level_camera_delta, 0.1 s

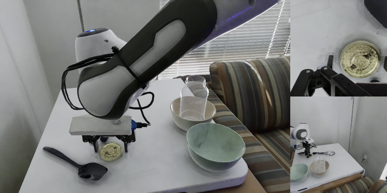R -106 435 422, 1 100 0, -100 1 2, 84. Camera 447, -1 51 86, 100 2 0

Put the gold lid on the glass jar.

R497501501500501501501
